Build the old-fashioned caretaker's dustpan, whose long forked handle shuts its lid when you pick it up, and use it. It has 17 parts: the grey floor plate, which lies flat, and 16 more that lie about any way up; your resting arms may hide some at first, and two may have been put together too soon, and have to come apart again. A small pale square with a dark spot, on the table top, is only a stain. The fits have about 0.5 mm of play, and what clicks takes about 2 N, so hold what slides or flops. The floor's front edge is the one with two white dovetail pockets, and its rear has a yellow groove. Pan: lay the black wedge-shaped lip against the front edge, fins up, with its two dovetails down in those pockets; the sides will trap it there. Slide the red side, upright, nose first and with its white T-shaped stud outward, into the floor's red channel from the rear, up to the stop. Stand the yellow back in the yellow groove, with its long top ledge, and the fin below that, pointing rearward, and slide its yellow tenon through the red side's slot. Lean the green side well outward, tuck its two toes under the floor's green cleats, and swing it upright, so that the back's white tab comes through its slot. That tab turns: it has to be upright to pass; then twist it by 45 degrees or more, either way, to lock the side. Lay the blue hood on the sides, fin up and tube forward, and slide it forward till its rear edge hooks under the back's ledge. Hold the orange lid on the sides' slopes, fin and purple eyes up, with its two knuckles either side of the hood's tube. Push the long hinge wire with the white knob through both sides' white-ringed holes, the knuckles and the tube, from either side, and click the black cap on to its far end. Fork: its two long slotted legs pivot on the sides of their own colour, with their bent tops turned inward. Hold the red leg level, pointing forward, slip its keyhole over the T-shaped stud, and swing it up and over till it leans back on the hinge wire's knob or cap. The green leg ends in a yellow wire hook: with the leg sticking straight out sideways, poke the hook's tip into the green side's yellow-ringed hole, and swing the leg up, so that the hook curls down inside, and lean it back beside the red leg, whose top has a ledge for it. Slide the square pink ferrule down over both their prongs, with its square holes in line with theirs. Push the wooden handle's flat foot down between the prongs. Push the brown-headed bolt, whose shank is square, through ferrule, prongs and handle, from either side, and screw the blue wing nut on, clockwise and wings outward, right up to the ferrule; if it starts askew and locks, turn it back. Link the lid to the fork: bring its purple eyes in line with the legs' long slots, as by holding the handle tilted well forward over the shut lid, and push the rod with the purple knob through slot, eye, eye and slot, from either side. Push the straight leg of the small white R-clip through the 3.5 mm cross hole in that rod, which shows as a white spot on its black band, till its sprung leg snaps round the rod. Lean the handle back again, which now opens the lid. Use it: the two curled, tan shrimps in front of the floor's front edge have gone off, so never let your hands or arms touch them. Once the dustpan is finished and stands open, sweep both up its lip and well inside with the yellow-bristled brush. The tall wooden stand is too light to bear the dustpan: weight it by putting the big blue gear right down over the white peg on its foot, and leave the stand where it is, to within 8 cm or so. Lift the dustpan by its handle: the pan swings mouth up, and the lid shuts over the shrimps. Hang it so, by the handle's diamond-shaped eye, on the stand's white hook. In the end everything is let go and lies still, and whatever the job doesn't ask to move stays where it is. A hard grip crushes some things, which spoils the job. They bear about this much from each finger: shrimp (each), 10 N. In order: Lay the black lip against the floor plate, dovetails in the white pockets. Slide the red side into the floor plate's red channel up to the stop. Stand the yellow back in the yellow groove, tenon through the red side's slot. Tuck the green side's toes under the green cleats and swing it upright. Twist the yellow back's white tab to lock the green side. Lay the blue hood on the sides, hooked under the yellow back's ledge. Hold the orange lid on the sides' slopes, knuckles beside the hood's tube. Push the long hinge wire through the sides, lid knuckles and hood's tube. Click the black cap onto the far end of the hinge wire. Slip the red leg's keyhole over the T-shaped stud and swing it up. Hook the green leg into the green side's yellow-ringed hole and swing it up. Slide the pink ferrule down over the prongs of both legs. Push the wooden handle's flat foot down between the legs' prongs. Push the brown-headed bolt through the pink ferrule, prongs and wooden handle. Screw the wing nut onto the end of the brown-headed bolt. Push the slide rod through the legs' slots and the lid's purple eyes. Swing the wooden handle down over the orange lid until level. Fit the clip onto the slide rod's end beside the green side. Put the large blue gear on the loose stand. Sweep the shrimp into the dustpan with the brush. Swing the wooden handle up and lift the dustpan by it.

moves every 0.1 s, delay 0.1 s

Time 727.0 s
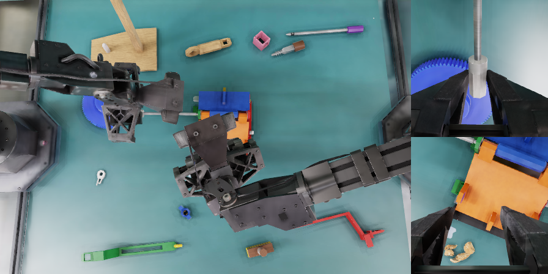C577 R497665285480579558593497537043 L454676307501600502498502400013

R503495523494481501500
R505497523495481502500
R507497521496480503500
R509498519497480504500
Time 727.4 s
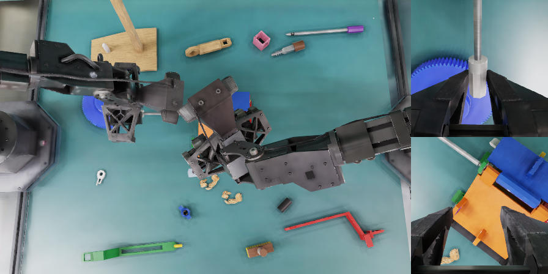C577 R498661294463582544579502562043 L454676307501600502498502400013

R511500518498480505500
R513501518499481505500
R515503515500481506500
R517504514501481507500
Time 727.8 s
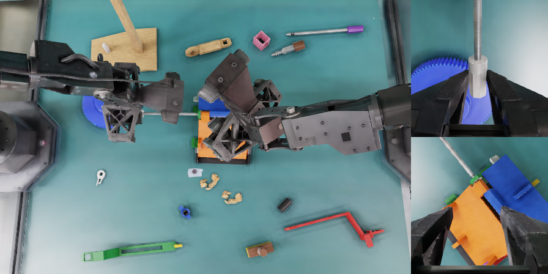C577 R502658301447578532560508580043 L454676307501600502498502400013

R519506512502482507500
R521507511502482508500
R523509509504483508500
R525511508504484509500
